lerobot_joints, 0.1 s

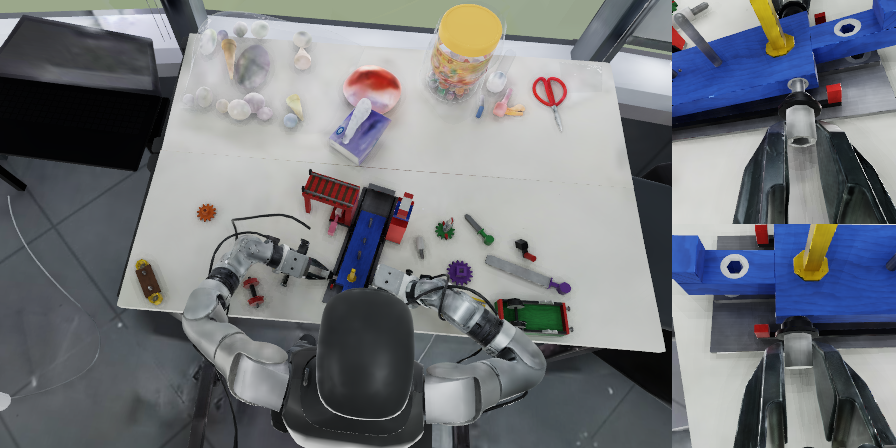R joints -35 -57 42 -32 38 45 27, 218 -38 26, 17 68 -71, 97 -24 0, 15. L joints -41 52 -50 30 -28 -39 -65, 246 77 25, -8 -87 -48, -93 24 -28, 15. Camera -41 37 993, 39 2 -92, 9 -100 2
{"right_j1.pos": -34.5, "right_j2.pos": -57.1, "right_j3.pos": 42.2, "right_j4.pos": -32.3, "right_j5.pos": 37.9, "right_j6.pos": 44.6, "right_j7.pos": 26.9, "right_grip.pos": 17, "left_j1.pos": -40.6, "left_j2.pos": 52.3, "left_j3.pos": -50.1, "left_j4.pos": 29.7, "left_j5.pos": -28.1, "left_j6.pos": -39.2, "left_j7.pos": -64.5, "left_grip.pos": 17}

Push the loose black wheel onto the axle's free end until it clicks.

{"right_j1.pos": -34.5, "right_j2.pos": -57.1, "right_j3.pos": 42.2, "right_j4.pos": -32.3, "right_j5.pos": 37.9, "right_j6.pos": 44.6, "right_j7.pos": 26.9, "right_grip.pos": 2, "left_j1.pos": -40.4, "left_j2.pos": 52.3, "left_j3.pos": -50.2, "left_j4.pos": 28.9, "left_j5.pos": -27.9, "left_j6.pos": -38.9, "left_j7.pos": -63.8, "left_grip.pos": 0}
